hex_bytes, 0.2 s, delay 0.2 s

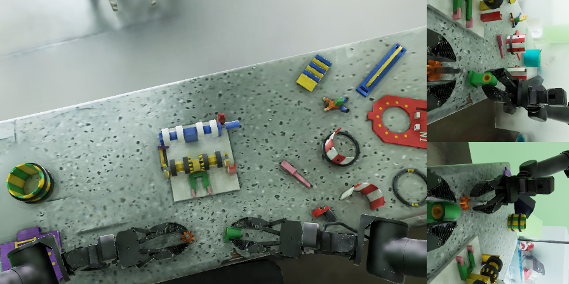R 53 968 91, -96 26 13, 14 0 99, 26. L -75 984 82, 94 25 22, 23 0 -97, 26. Camera 1018, 0 95 31, 100 0 0

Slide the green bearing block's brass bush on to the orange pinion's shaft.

8B28037D57FD8067FAFFF800800800800800800BDB
